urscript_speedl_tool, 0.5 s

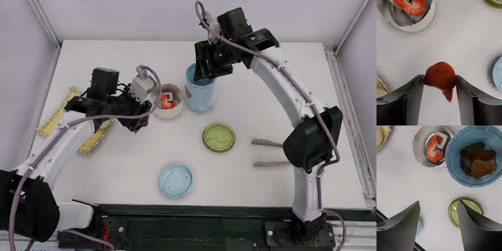R 41 707 580, -54 74 40, 81 33 49, 47. L -142 777 483, 56 69 46, 64 0 -77, 40. Camera 945, 0 87 50, 100 0 0

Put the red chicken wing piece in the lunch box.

speedl(in_tool([-0.068, -0.041, -0.047, 0.33, -0.17, 0.28]), a=5) # right
rq_move(117) # right
speedl(in_tool([0.083, 0.093, 0.032, -0.26, 0.19, 0.36]), a=5) # left
rq_move(156) # left
